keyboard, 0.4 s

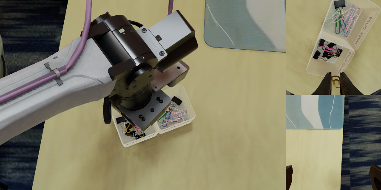R 359 484 197, 4 88 48, 100 -1 -6, 90. L -6 677 163, 10 99 -8, 71 -12 -69, 10. Camera 789, 0 96 27, 100 0 0

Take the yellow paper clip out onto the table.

L> d22 w5 k1 e7 x3
